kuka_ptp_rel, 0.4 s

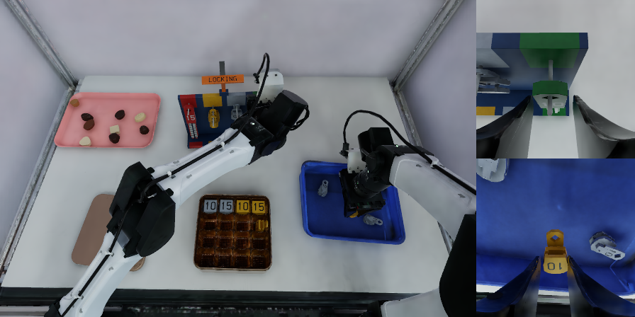R joints -1 95 57 -47 -1 -6, 267 -312 53, 11 1 -99, 9 -100 0, 23. L joints -47 145 129 -24 -45 -29, 507 -80 134, 89 8 -44, 8 -100 -1, 40. Camera 27 -23 737, 49 1 -87, 1 -100 0

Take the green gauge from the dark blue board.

R: PTP_REL {A1 -0.01, A2 -0.07, A3 -0.10, A4 0.05, A5 0.00, A6 0.00}
R: GRIP(0.0)
L: PTP_REL {A1 0.10, A2 0.04, A3 0.19, A4 -0.23, A5 0.01, A6 -0.10}
L: GRIP(35.1)
